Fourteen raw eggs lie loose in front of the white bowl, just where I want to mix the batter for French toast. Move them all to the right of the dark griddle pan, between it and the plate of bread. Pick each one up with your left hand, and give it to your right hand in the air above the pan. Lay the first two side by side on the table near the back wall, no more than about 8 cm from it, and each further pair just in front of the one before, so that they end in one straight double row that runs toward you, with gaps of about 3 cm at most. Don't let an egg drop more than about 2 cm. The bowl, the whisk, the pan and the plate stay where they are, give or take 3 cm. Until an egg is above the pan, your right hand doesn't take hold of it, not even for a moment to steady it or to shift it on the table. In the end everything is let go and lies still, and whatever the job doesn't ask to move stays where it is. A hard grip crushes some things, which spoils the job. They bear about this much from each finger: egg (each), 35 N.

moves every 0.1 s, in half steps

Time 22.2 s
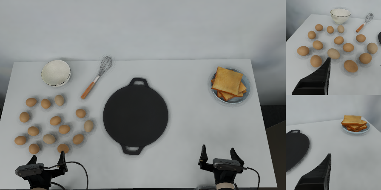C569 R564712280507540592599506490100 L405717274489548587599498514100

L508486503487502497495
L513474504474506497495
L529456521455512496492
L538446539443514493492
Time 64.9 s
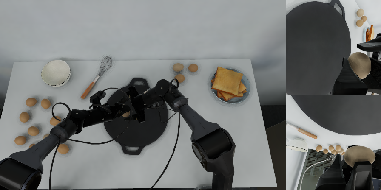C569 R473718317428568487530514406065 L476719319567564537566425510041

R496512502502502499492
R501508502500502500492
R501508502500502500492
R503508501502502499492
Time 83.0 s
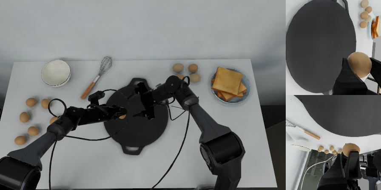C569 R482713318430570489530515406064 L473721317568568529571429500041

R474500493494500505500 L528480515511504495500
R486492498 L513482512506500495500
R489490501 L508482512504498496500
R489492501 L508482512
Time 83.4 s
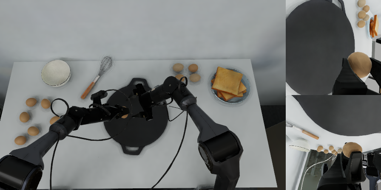C569 R481713318429570488530514406064 L475720318568567530570429498041

R489492501 L510482511
R491492500 L509484509
R493496499 L504490504
L503494501
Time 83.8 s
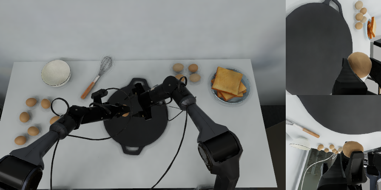C569 R480712318428569488529515406064 L476719319569565531569428498041

L500496500
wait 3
R490510498
R480520496
R473528496
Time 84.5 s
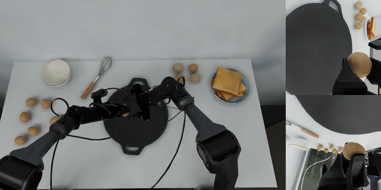C569 R477714317428568488529514405064 L476719319569565531569428497041

R471532496
R474530497500500500495
R478528496502500499495
R487518497502500499492
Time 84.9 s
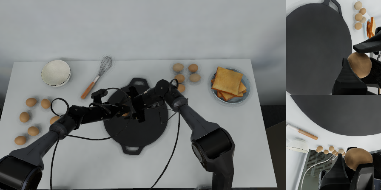C569 R473718317428568488529514405059 L476718319569565531569428497041

R496510500502500499492
R502506499500498500492
R502506499500498500492
R502504499502500499492
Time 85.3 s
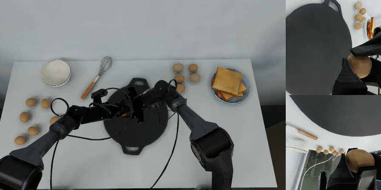C569 R472719317428568488529514405050 L476719319569565531569428497041

R503502501502500499492
R503502501502500499495
R502502499502500499495
R503502501502500499506 L500500500500500500519
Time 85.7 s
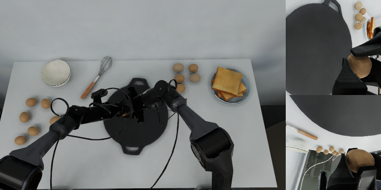C569 R472719317428568488529514405050 L476718319569565531569428497044

L500500500500500500519
L500500500500500500511
hold
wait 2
R516508505 L477482489
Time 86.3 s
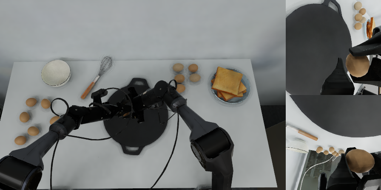C569 R473719317428569488529515406050 L476718319569565532569428497058

R530518512 L454462480
R565520528511498495500 L413464474506502508500
R597516543521498487500 L381480472512502519500
R620510552540488478500 L365504476519516538500
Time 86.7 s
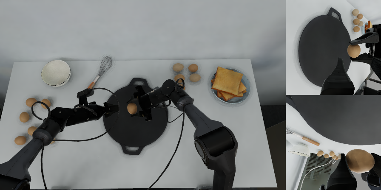C569 R480723320430571490530517406050 L465711317567565536571430494058

R631500557556478470500 L364514479524528548500
R628496559564466463500 L372522481523540555500
R625494558565462461500 L379524482520546557500
R619496555561458456500 L388524487515548557500
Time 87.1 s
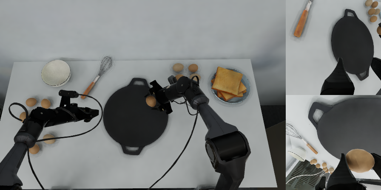C569 R503723329446584505552538424050 L441713315552578534585457469058

R618496553558456455500 L390520490513550558500
R617496555555454453500 L393522491508552556500
R617496555551452450500 L394526490502552557500
R617496555547450445500 L394532490495552556500
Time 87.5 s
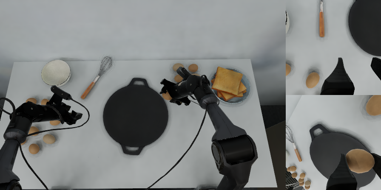C569 R521724337464592518578540452050 L424715315535590528581486443058

R619492559544448445500 L393536491489552555500
R625492563540448442500 L388540491482552554500
R633490570538448441500 L386544490477552552500
R631500569530454445500 L393554491471550546500
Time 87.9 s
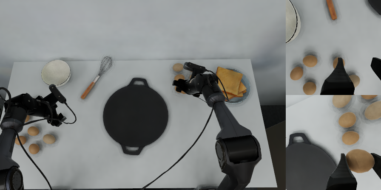C569 R540724345486595528597519483050 L406720315514598514563502422058

R624512565522458446500 L401562489467546541500
R584530547513472462500 L433566491473532527500
R549542531506482477500 L462564490481520516500
R521530521505490488500 L483542493490508507500
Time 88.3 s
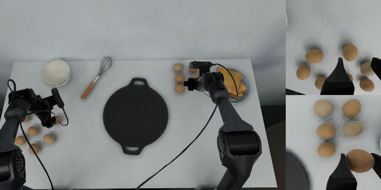C569 R553730351499595532600502498050 L397729313501600499548499412058

R510514515504494494500 L492524497495504503500
R505504511503496496500 L496514497
R504500509 L496514496
R504498509 L496512496
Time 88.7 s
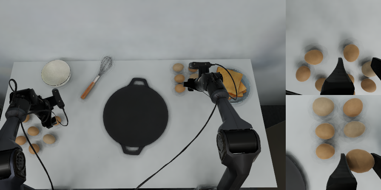C569 R554731351499595532600501500050 L396730313501600499547498412058

R504498509 L496512497
R504498509 L496510497
R502496508 L496508497
R501496506 L498504496
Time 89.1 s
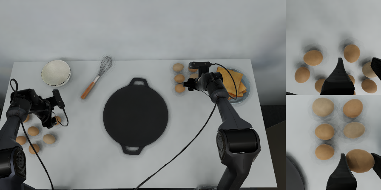C569 R554731352500594533600500501050 L396731313501600498547498412058

R500496504
hold
hold
hold
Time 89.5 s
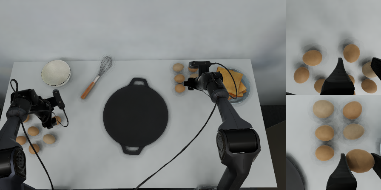C569 R554731352500594534600500501050 L396732313501600497547497412058

hold
R500522500 L499518498
R500542504 L500538496500496500500
R499558503 L500552496
R500568496 L499558498
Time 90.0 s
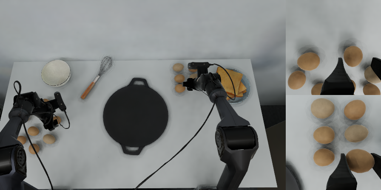C569 R554735354500594535600500501050 L396736312500600497547497412058

R500558491 L500548500500498500495
R501548493 L499538503501498502495
R501528493500502500514 L501522502501498502492
R501516493500502500509 L501510502500498500492
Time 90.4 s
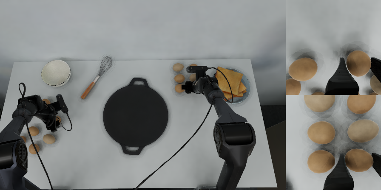C569 R554742354500594535600500502057 L395743312500600497548498412050

R501508493 L503504501500498500492
R500508491 L503502501500500500492
R502508490 L503500501500500500492
R500506491 L503500501500500500492
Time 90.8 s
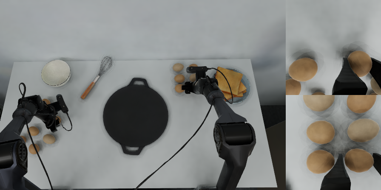C569 R554743353500594535600499501059 L395743312500600498548498412041

R501504493 L503500501500500500492
L502500499500498500495
L500500500500498500495
R500466500 L502466499502500499506
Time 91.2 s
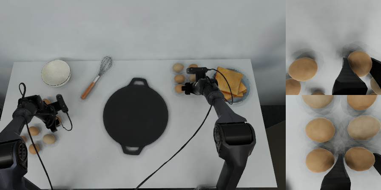C569 R554744352500594534600500501059 L395743312500600498549498413041

R500432500 L502434499
R468396485504506512500 L536408504516492492500
R437372473509514522500 L569394508527484482500
R404382456504530540500 L602412512529468468500
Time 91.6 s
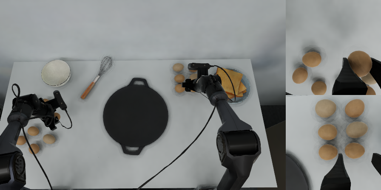C569 R552731351498593536600503498059 L398732313502600505551504414041

R382406443494542555500 L623438508524456454500
R378432436480550564500 L624460507516448447500
R382444434472552565500 L623466513511446445500
R386450437465550564500 L617468515506444445500
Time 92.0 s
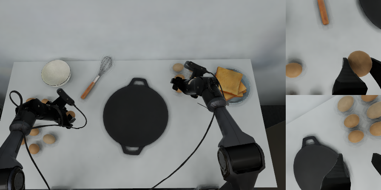C569 R532717342477592533589534468059 L420725313526595518574493433041

R388452437462548562500 L614470517501444444500
R386456438456544560500 L611472516496442444500
R386454441453542559500 L611474516492444444500
R382456443448540557505 L614474517487444444500
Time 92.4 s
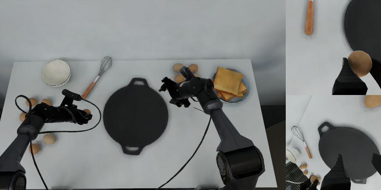C569 R515713332456588520563546437060 L438723315545586525585467459041

R380456444445536555505 L615474516483446444500
R373462443438532551505 L621476518479448444500
R369472440432526547500 L624480516472450445500
R372494445432520538500 L629480516470454448500
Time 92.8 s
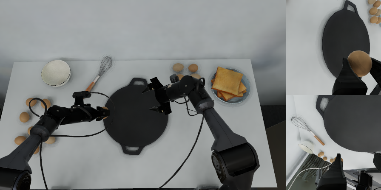C569 R496708324437578504538535414065 L457721316560574529579440489041

R378506449434514533500 L631480515470458453500
R403518463451508522500 L610480514479474463500
R428522476469504513500 L589476518489486474500
R455512487484500508500 L554476518499494485500
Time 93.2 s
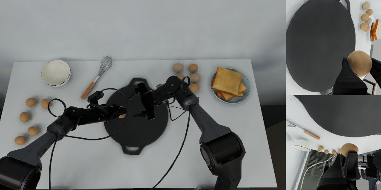C569 R482713318430570489530516406065 L473721317568567529568427509041

R475500495492500506500 L530480514503496492500
R485492501496500506500 L513482512504498496500
R489490501 L508484512
R489492501 L508482512
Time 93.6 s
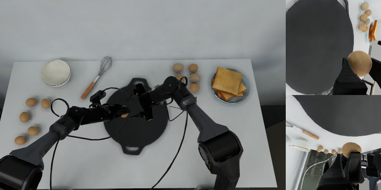C569 R481713318429570488530515406065 L475720318568567530567427510041

R491492500 L507482510
R493494499 L506486508
R494496496 L504490504
R496498497 L504494503
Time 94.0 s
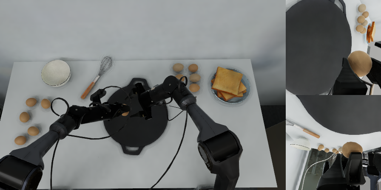C569 R480712318428568488529514405065 L476719319569565531566426509041

R498500496 L503496501
hold
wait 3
R491510500
R480518501
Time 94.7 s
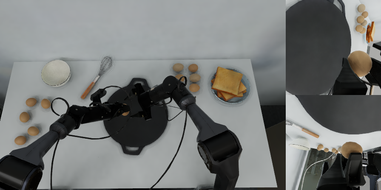C569 R479713318428568487530514405065 L476719319569565531566426509041

R471526501
R469528504
R471524505504502500495
R477520507504502500495
